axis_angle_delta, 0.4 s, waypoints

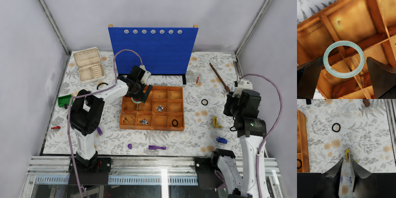R 227 -337 221, 79 -10 -60, -14 -99 -1, 13. L 366 81 64, 42 -24 -87, -49 -87 1, 84. Camera -176 25 981, 50 0 -87, 0 -100 0

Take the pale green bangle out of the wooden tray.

right gripper: 1.2
left position: 0.0 0.2 1.9; rotation: 0.38 -0.43 0.82 0.4; gripper: 6.1
